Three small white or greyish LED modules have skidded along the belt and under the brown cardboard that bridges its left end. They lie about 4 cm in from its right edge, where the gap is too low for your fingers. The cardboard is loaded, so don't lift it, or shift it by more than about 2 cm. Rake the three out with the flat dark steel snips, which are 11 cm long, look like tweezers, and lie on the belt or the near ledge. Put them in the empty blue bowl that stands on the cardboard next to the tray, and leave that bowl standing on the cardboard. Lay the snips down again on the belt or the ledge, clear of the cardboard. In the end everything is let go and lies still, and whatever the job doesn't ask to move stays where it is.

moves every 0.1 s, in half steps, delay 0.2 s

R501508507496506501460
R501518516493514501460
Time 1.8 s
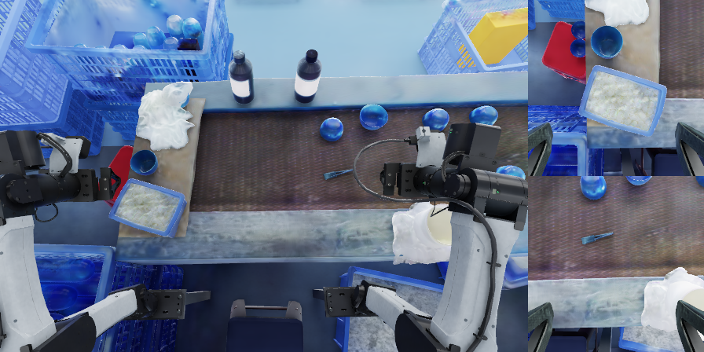C567 R580648312500589546600500500098 L402647311501589545600499500098

R503534528486526503464
R500544540482536501484
R498550547482544498492
R500550548484550496500
R501544547490552493500
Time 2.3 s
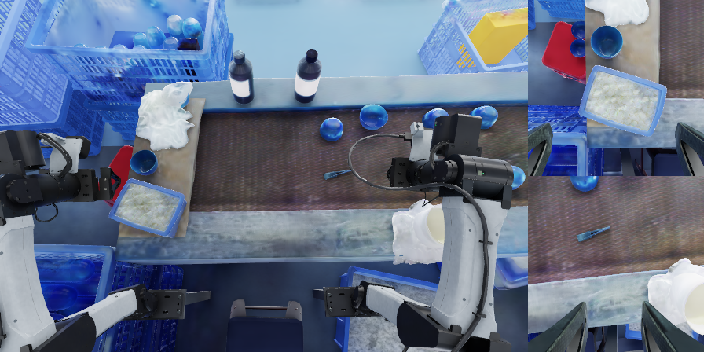C567 R580654315503593537599501489044 L402647311501589545600499500098

R501540547493554490500
R498542547496554487500
R495544549497556483500
R493544549502556479500
R491544551504556476500
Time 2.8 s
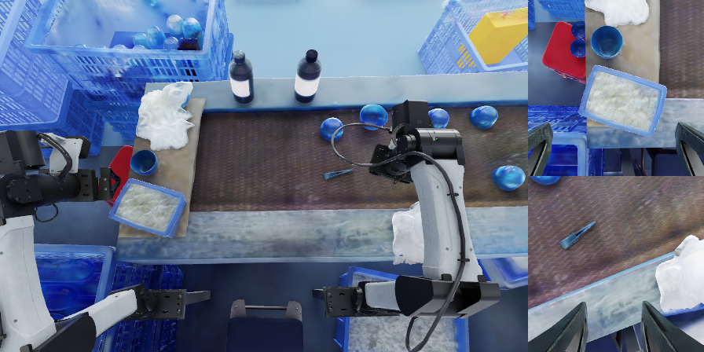C567 R577668324517596521591492460044 L402647311501589545600499500098

R488544548507554473500
R487544547511554472500
R484544544516552468500
R483544542520550466500
R480544542526548463500
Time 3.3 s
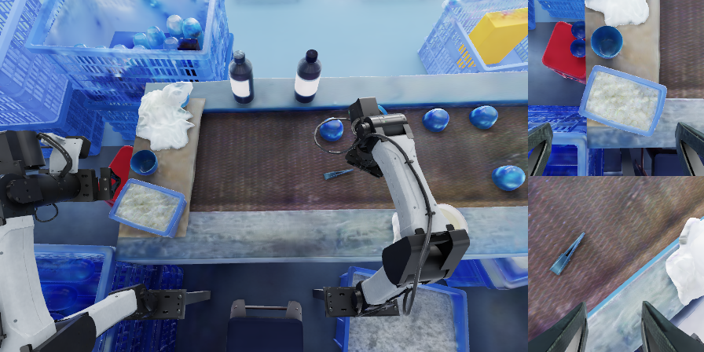C567 R572679331533594511576480439044 L402647311501589545600499500098

R477542542529546461500
R474542539534542461500
R470542538537540461500
R469540531540536461500
R469538531543532461500
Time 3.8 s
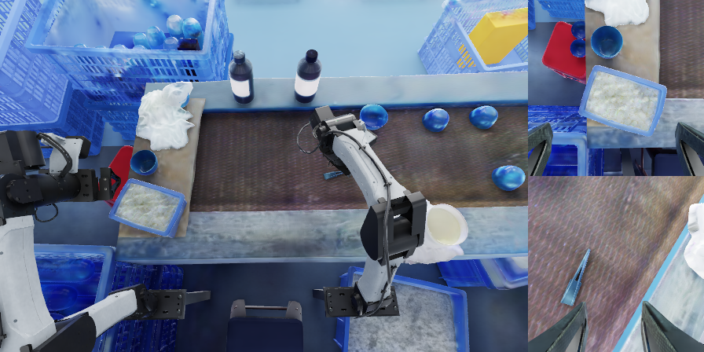C567 R564693338555583510552475419044 L402647311501589545600499500098

R466536528547526462500
R464534527551522464500
R469534522548520466500
R477532520544518471500
R486524517537514475500
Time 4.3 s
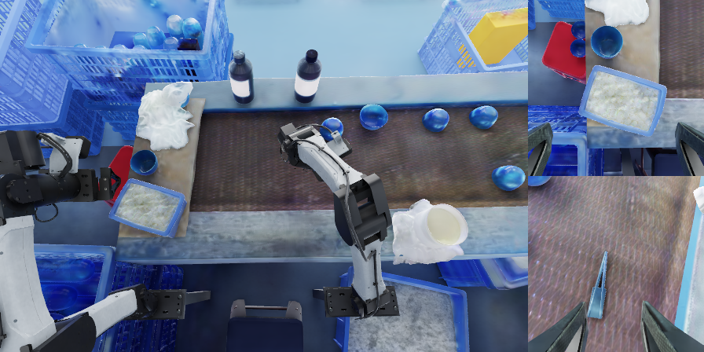C567 R556704342571569517537484408044 L402647311501589545600499500098

R497518514527512479500
R503512511521508482500
R506510509514506483500
R507508504510504484500
R504508504506502486500
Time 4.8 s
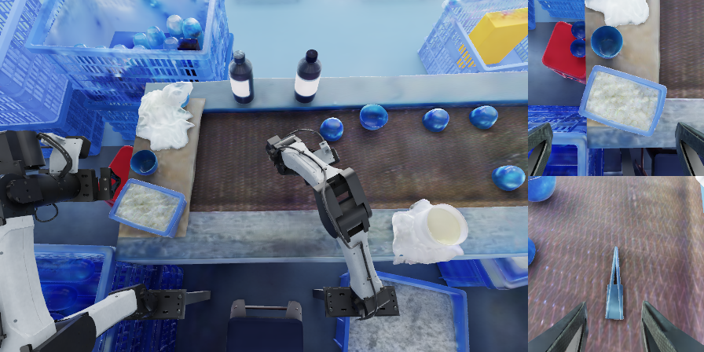C567 R553712344578559521527497404044 L402647311501589545600499500098

R503508503503502486500
R503508503503502486500
R504508501503500486500
R506502497500500486500
R506496497499498487500
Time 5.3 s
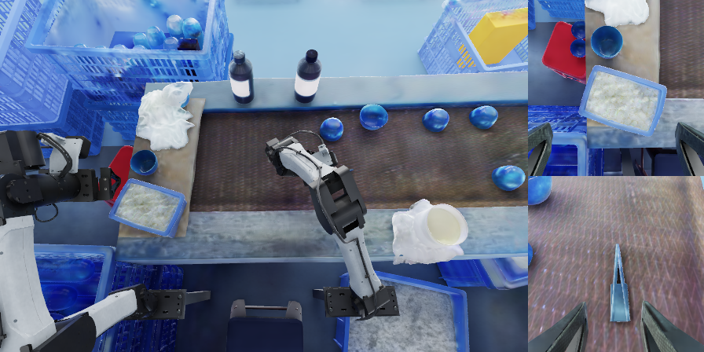C567 R553716345580556520523502403044 L402647311501589545600499500098

R506494497497498486500
R504492496496496487500
R504492496496496487500
R504490496496496487500
R504492496494496489500
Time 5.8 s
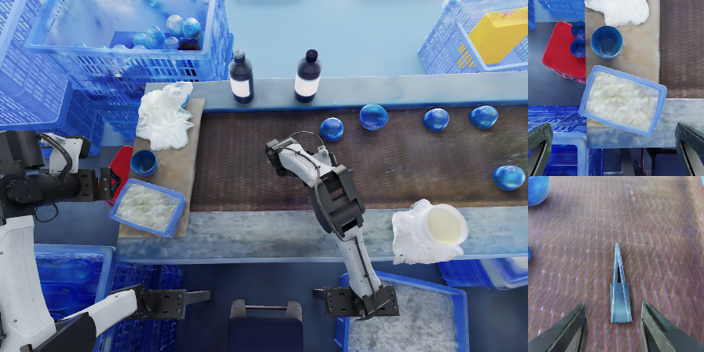C567 R553717345581555520522503403044 L402647311501589545600499500098

R504494496494498491500
R503496497
R501496499
hold
hold
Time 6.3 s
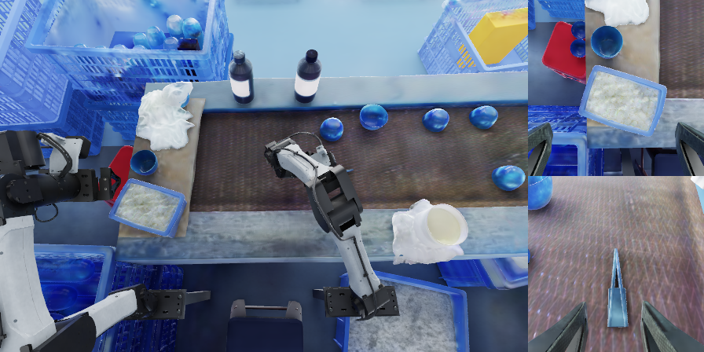C567 R554716345584551520524499403044 L402647311501589545600499500098

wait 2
R500512500
R503524500
R506542500503500500500
R508554500
R510556499
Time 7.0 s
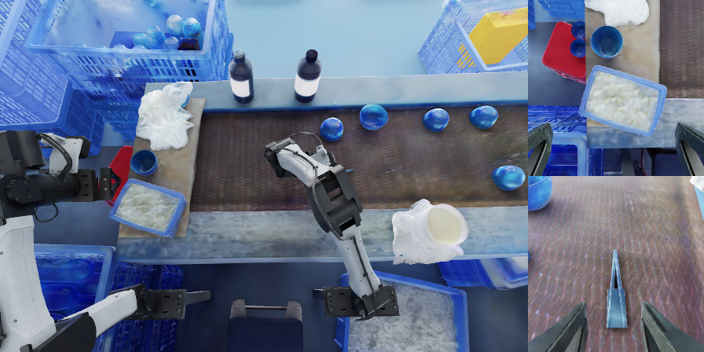C567 R554716345584551520524499403044 L402647311501589545600499500098

R507542501
R507532504
R507528504
R510530501501500499500
R511532500
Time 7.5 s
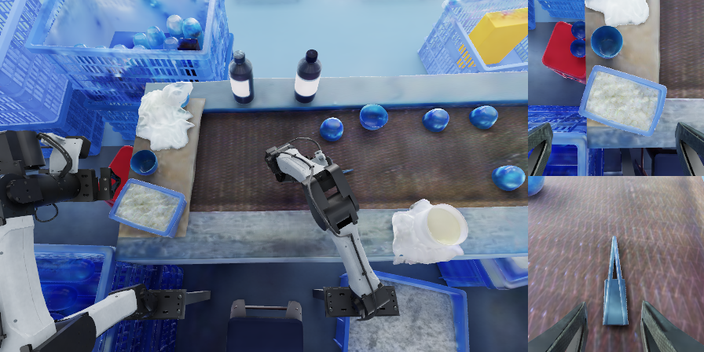C567 R554723344584551521524500403044 L402647311501589545600499500098

R513532499
R511528500
R511526500
R510520501
R510516499
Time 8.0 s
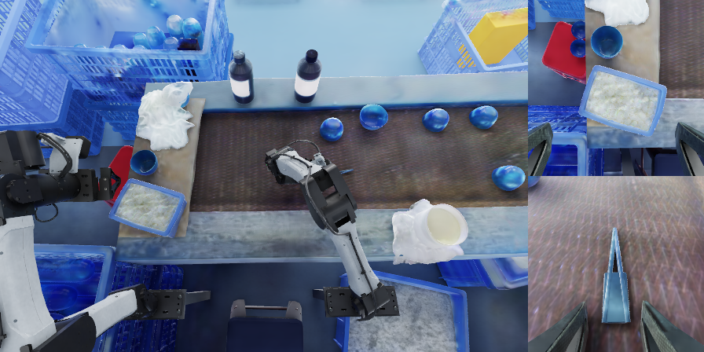C567 R554727345584550521524500403044 L402647311501589545600499500098

R509514497
R509514497
R509514497
R509514497
R507514496
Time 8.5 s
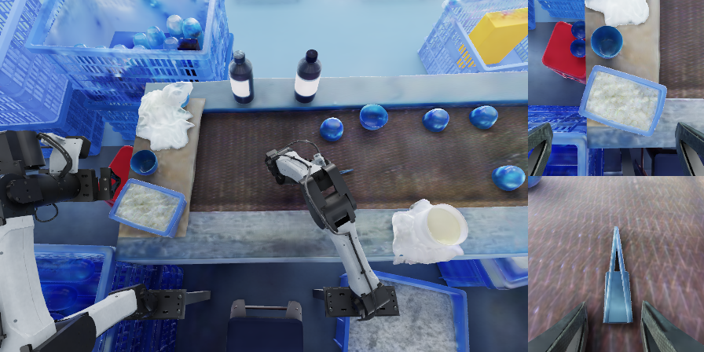C567 R554728345584549522525501403044 L402647311501589545600499500098

R504514496
R504514496
R501514496497502506500
R500514494497502506500
R500514494497504506500
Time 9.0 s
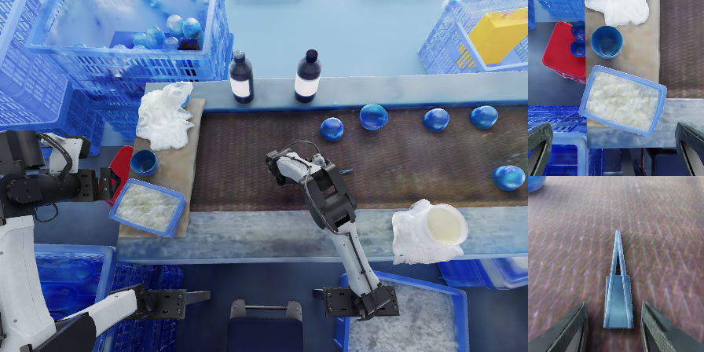C567 R555728345585547524526501404044 L402647311501589545600499500098

R497512494496504507500
R497512494496504507500
R497512494496504507460
R497512494496504507460
R496512493496504507477
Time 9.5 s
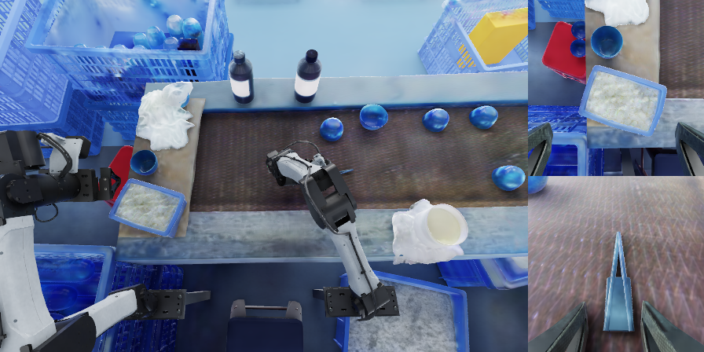C567 R556728345585546524527501404034 L402647311501589545600499500098

R496512493496504507478
R496512493496504507478
R496512493496504507490
R496512493496504507490
R496512493496504507490
R496512493496504507490
R496512493496504507490
R496512493496504507490
R496512493496504507490
R496512493496504507490
R496512493496504507490
R494502500499502504490
R496490507501498504490
R494468520507494499490
R493448532513490496490
R488432534514484492490
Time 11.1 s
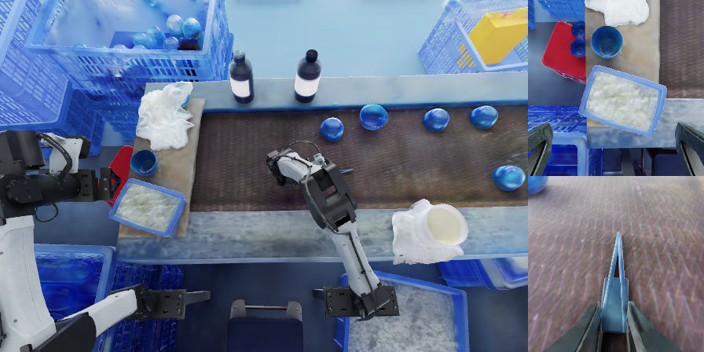C567 R556728346585546524527500404023 L402647311501589545600499500098

R483416534516478487490
R476408527514470486490
R472404522513464485490
R463412522511458489490
R456422527514456492490
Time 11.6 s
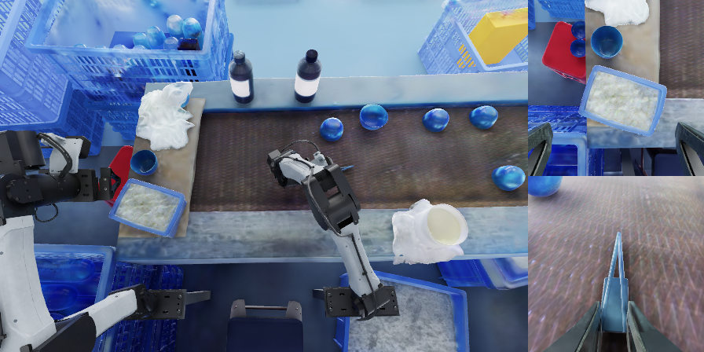C567 R557725347585544530535497406023 L402647311501589545600499500098

R456428532517456494490
R456430538518458496490
R455428542521458499490
R450426544523460500490
R445428544523458503490
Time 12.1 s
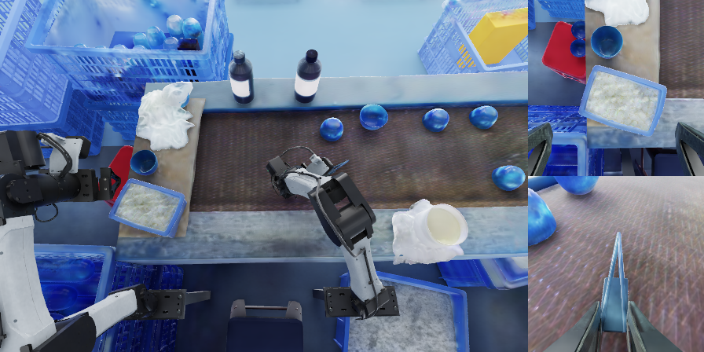C567 R554722345576544549557492418023 L402647311501589545600499500098

R436434543521456507490
R428438543520452509490
R422436543521450510490
R416434546521450510490
R415430545523448511490
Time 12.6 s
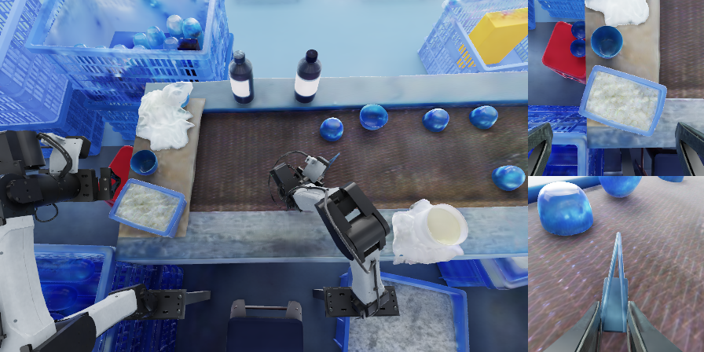C567 R548721347559544567578490439023 L402647311501589545600499500098

R411430546523448514490
R411430543523448514490
R405430543524446516490
R402430540524446516490
R398430542524446516490
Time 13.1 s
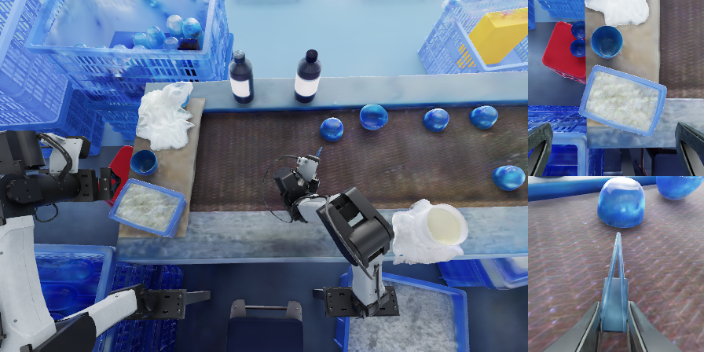C567 R539721350538547580592490462023 L402647311501589545600499500098

R394428543523446517490
R388434543520446517490
R388442540517444517490
R388446540515444516490
R387448542518444516490
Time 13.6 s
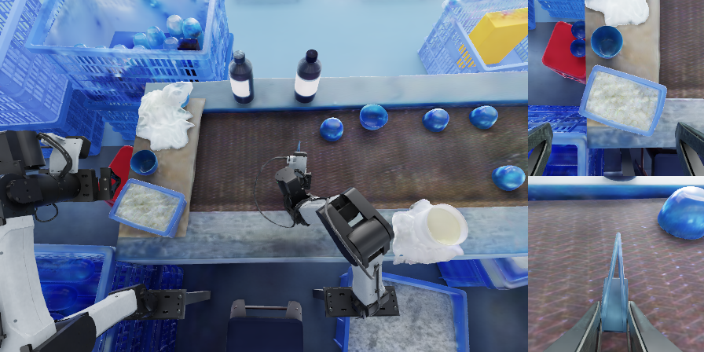C567 R526721354509548587600494493023 L402647311501589545600499500098

R388448538518446516490
R390446533518446516490
R391442532521444516490
R392438531523444517490
R394440532523444514490
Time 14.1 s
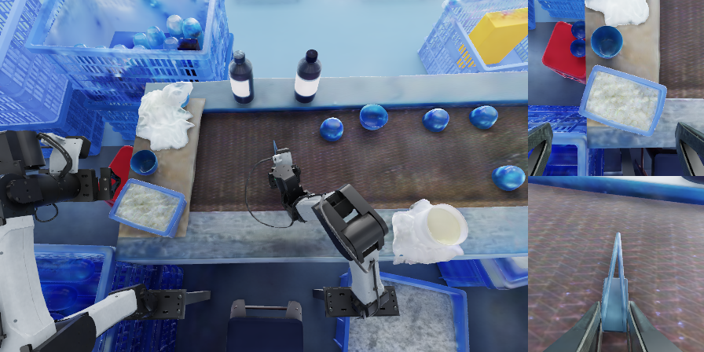C567 R510723356479551584597498526023 L402647311501589545600499500098

R392442531520444514490
R391444535518444513490
R391450532514444511490
R398460525511444509490
R402468518510444507490
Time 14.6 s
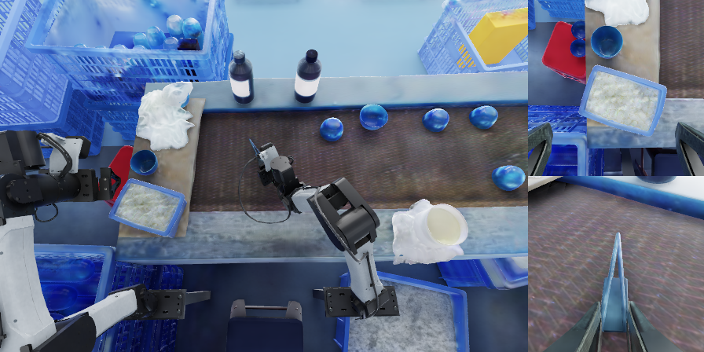C567 R495722360451547573583500555023 L402647311501589545600499500098

R409472511508444509490
R412470508508444509490
R419468504508444511490
R422464501508444511490
R431474498507450510490
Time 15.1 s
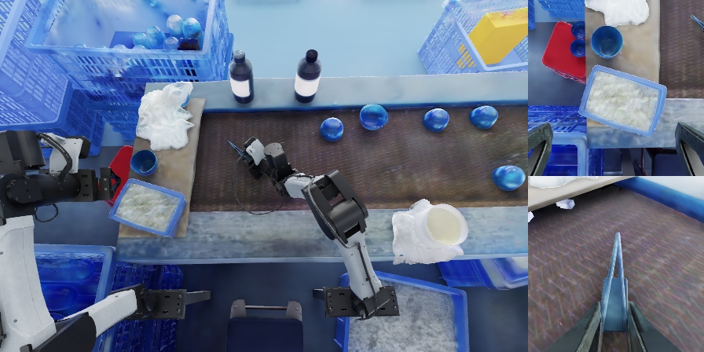C567 R480724364430547554562502579023 L402647311501589545600499500098

R439484498506460506490
R452486497504470504490
R460488497506478503490
R466482500506484503490
R469482503506488503490
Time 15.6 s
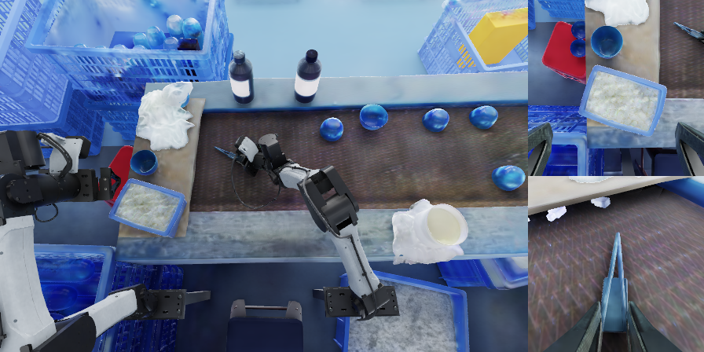C567 R472728364419547536542503591023 L402647311501589545600499500098

R473488504504492501490
R476492504503494500490
R476496501501494499490
R476502501501494499490
R477502497
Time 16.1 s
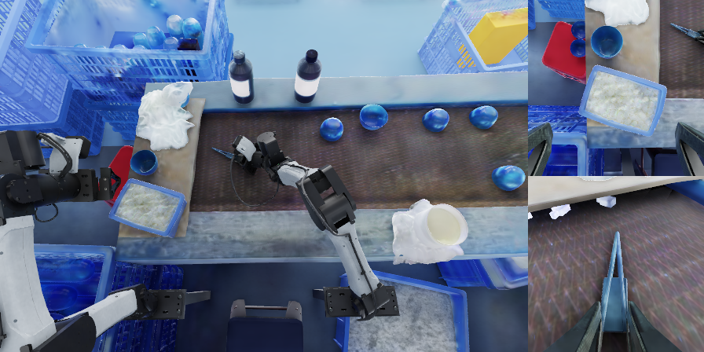C567 R470728365418547532537501593022 L402647311501589545600499500098

R479502496
R482502493
R482502493
R482502493
R482502493
R484502493
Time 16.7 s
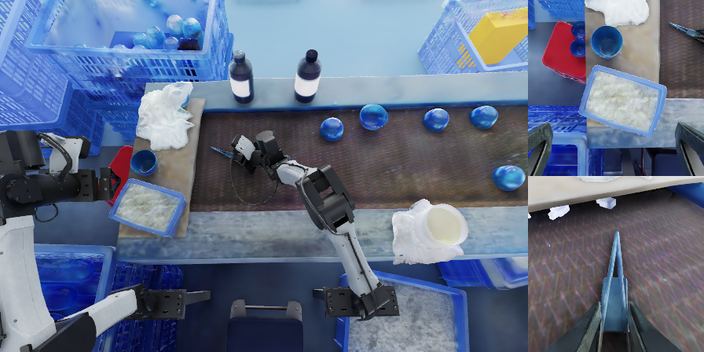C567 R469728366418547532537500593022 L402647311501589545600499500098

R489502491
R494502494
R497502497
hold
hold
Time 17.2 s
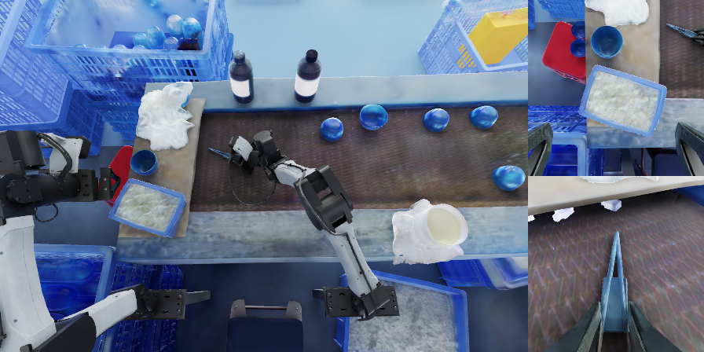C567 R467728365417547531535501594022 L402647311501589545600499500098

R497502497
R494502491
R489504483499498499490
R486506474
R486510469497496497490
R489514466496496496490
R487516470494498494490
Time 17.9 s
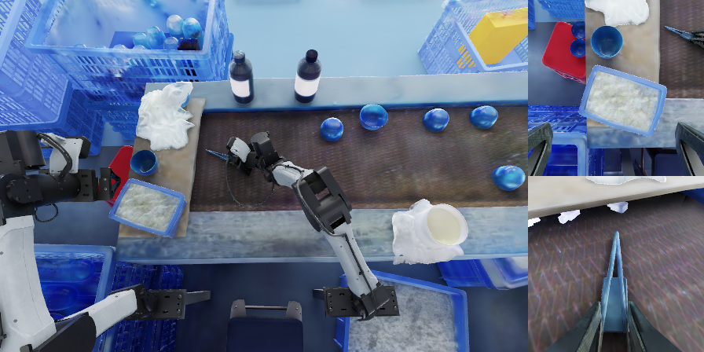C567 R465728363417547530534500594022 L402647311501589545600499500098

R485518473492498494490
R479518481492500494490
R475518491492500494490
R470516501493502496490
R470516507493502496490
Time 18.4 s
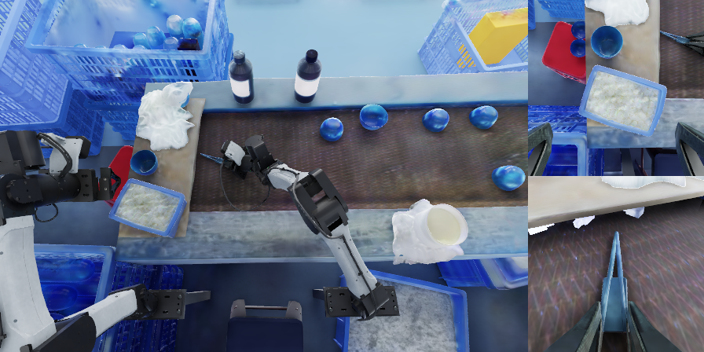C567 R459728360416547527531500595022 L402647311501589545600499500098

R474514508493504496490
R474512511494504497490
R477512511494504494490
R477512511494504494490
R477514511493504493490
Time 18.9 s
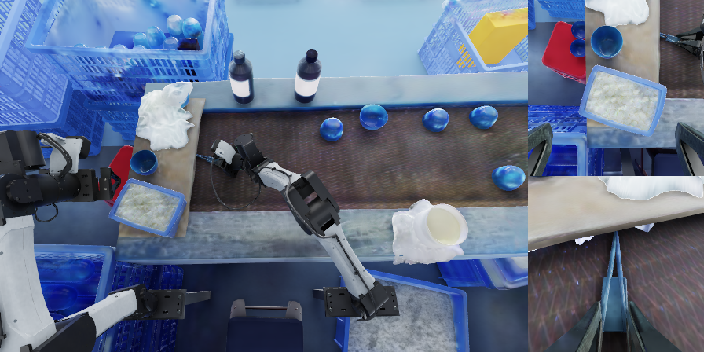C567 R451728361416548527531501595022 L402647311501589545600499500098

R479514510493504493490
R486514508494504494490
R491512506494504497490
R496510507496504499490
R493508510
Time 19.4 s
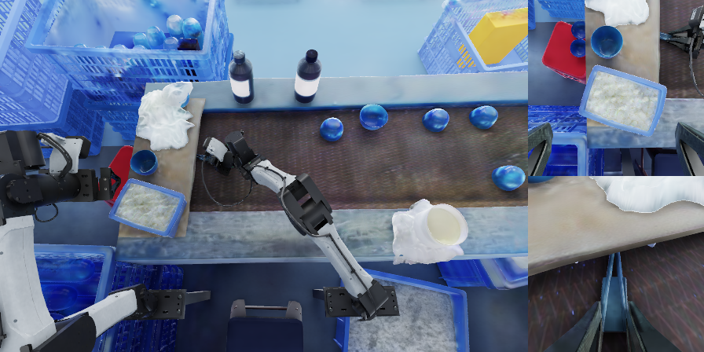C567 R446728363417549526531501595022 L402647311501589545600499500098

R491506511
R490504510499502499490
R494502508
R499502507
R503502506
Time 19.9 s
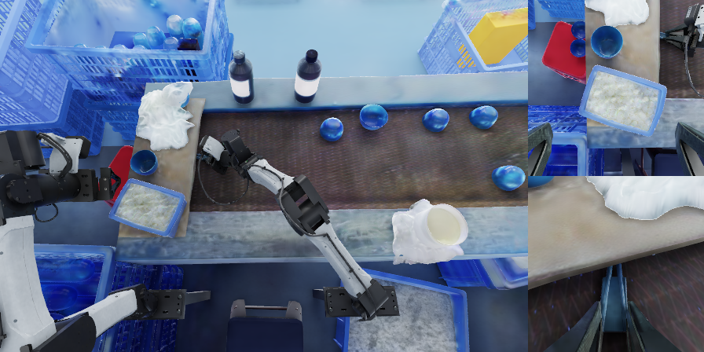C567 R443728364417549526531501595022 L402647311501589545600499500098

R504504504
R504504504
R504504504
R504502504
R504502504
R504502504
R504502504
R504502504
R503502503
R503502503
R503502503
R503502503
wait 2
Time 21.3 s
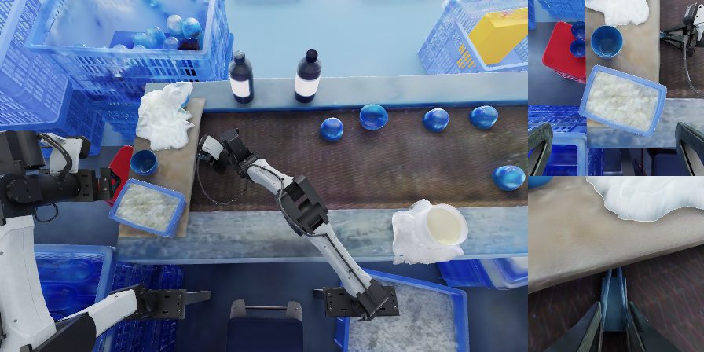C567 R443728364417550526531502595022 L402647311501589545600499500098

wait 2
R506498517501516501490
R511496531503532503490
R517498540504544501490
R521500538503552500490
R527502536500556497490
R532504533497560494490
R538506533496562493490
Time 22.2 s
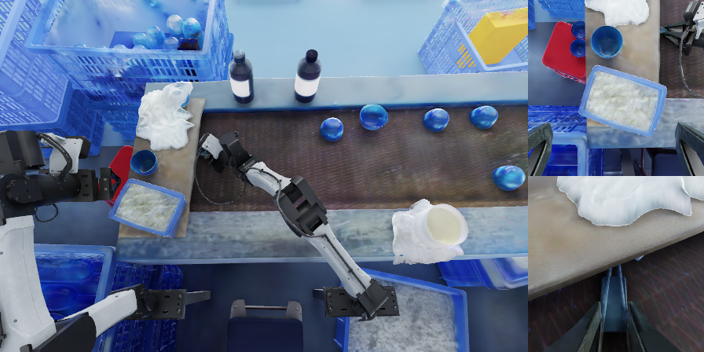C567 R443728369421547540546501589022 L402647311501589545600499500098

R541508530496562493490
R544508524493562493490
R545510520493562493490
R545508517494560494490
R547508516496558493490
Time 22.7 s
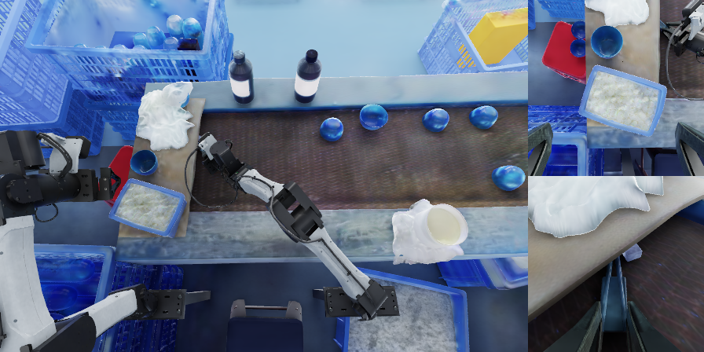C567 R443728372438547563571501570022 L402647311501589545600499500098

R548506514496554493490
R547504513497550494490
R549504510497546497490
R552504507497544497490
R557504503500542497490
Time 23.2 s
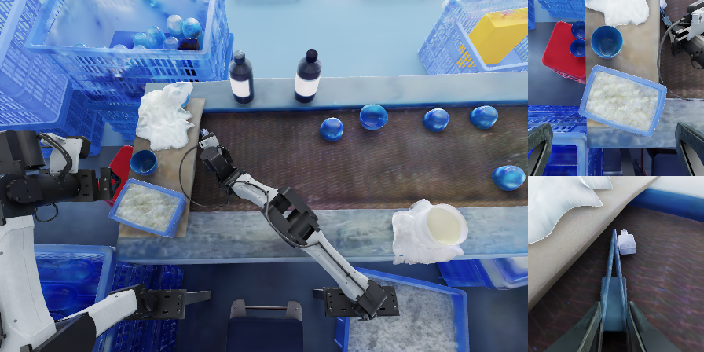C567 R449728374460548578589501545022 L402647311501589545600499500098

R559506500499540496490
R555504496497534494490
R551502495497530494490
R530494496499516496490
R513484499501506499490
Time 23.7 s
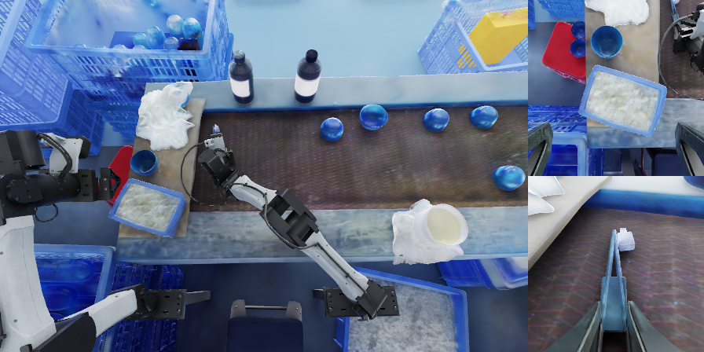C567 R455728375478547586597502524022 L402647311501589545600499500098

R501468496507490501490
R496452493514480503490
R499444479517464503490
R497436472518454504490
R497434463516446504490
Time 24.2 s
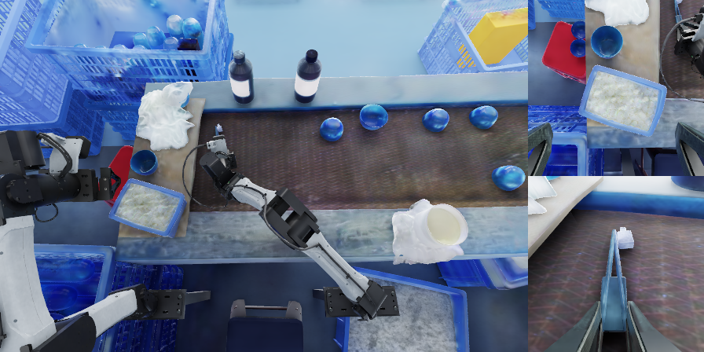C567 R457728373478544587597501524022 L402647311501589545600499500098

R493430462514440506490
R489432455513436507490
R488432448510434507490
R486434443510434507490
R485436439510432507490
